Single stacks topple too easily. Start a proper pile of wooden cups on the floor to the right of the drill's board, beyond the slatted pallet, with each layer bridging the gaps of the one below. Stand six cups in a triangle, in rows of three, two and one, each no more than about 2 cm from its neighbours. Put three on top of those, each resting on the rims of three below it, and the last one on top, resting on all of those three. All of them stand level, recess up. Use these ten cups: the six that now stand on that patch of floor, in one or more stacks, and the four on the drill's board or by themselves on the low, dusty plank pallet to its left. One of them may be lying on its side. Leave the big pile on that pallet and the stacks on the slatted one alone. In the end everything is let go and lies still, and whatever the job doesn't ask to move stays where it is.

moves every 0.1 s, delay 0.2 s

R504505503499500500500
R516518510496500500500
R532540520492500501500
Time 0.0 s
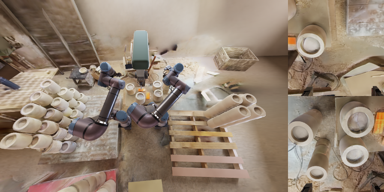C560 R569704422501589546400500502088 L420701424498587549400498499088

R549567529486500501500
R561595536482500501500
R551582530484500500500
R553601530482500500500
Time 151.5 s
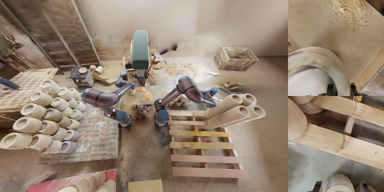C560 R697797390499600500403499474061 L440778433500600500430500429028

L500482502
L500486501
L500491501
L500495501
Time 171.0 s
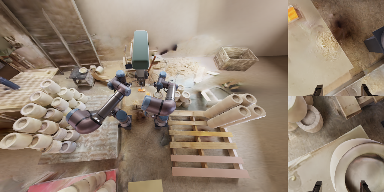C560 R552771423500600500450500413060 L445740396500600500453500412061

R504509500
R503508500
R503507500
R503507500
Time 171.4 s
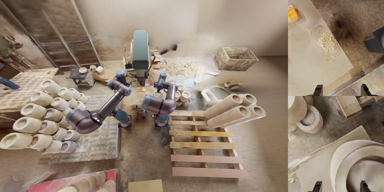C560 R553773423500600500450500413060 L445740396500600500453500412061

R503506500
R503505500
R502505500
R502505500
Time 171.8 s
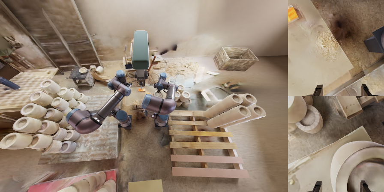C560 R554775423500600500450500413060 L445740396500600500453500412061

R502505500
R502505500
R502504500
R502504500
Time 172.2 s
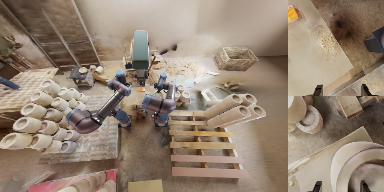C560 R554776423500600500450500413060 L445740396500600500453500412061

R502504500
R502505500
R502505500
R502504500
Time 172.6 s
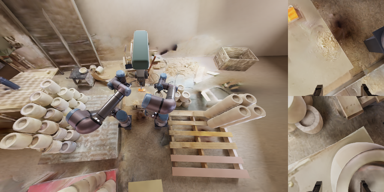C560 R554776423500600500450500413060 L445740396500600500453500412061

R501503500
R501502500
hold
hold
